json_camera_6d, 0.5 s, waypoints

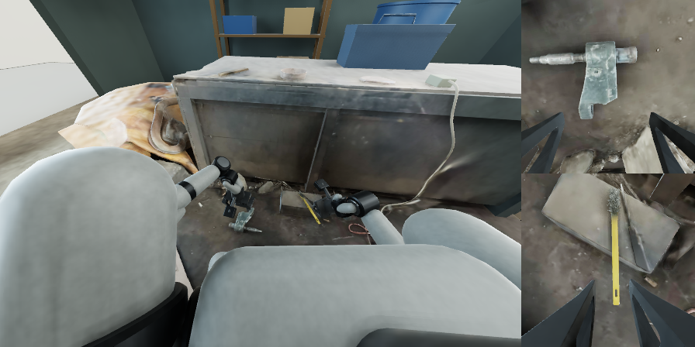R 256 152 655, -19 28 94, 92 -28 27, 34. L -102 164 701, -3 75 66, -97 -19 17, 89. Base. Camera 738, 0 -70 -71
{"right": {"position": [0.256, 0.152, 0.655], "rotation": [-0.336, -0.920, 0.200, 0.922, -0.277, 0.271], "gripper": 0.034}, "left": {"position": [-0.102, 0.164, 0.701], "rotation": [-0.256, 0.637, -0.727, -0.966, -0.191, 0.173], "gripper": 0.089}, "base": [0.000, 0.000, 0.000]}

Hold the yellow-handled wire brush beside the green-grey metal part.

{"right": {"position": [0.265, 0.184, 0.683], "rotation": [-0.342, -0.918, 0.202, 0.918, -0.280, 0.282], "gripper": 0.035}, "left": {"position": [-0.104, 0.209, 0.728], "rotation": [-0.249, 0.678, -0.691, -0.968, -0.188, 0.163], "gripper": 0.089}, "base": [0.000, 0.000, 0.000]}
